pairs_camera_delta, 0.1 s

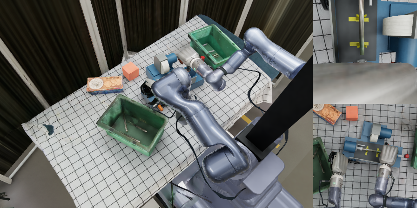R 148 -199 1202, -17 43 89, -48 -82 31, 34, tips -13 92 121, -28 121 144, -27 72 89, -41 85 76, -54 84 63. L -37 -19 1080, -33 63 70, -17 -77 61, 34, tips 2 97 116, 18 127 137, 22 85 85, 38 88 75, 62 88 84. Camera 1081, 0 -53 -85

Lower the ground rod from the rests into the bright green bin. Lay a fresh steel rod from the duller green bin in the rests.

R: position x=-31 y=+19 z=-1 rotation rx=+0.6 ry=-2.3 rz=+0.9 grip=-9 thumb thumb_x=+0 thumb_y=+1 thumb_z=-1 index index_x=+0 index_y=-2 index_z=-1 ring ring_x=+0 ring_y=+0 ring_z=+0 little little_x=+0 little_y=+0 little_z=+0 | L: position x=-15 y=+0 z=-2 rotation rx=+4.3 ry=-0.4 rz=-8.5 grip=-4 thumb thumb_x=+0 thumb_y=+1 thumb_z=-1 index index_x=+0 index_y=-1 index_z=+0 middle middle_x=+0 middle_y=+0 middle_z=+0 ring ring_x=+0 ring_y=+0 ring_z=+0 little little_x=+0 little_y=+0 little_z=+0
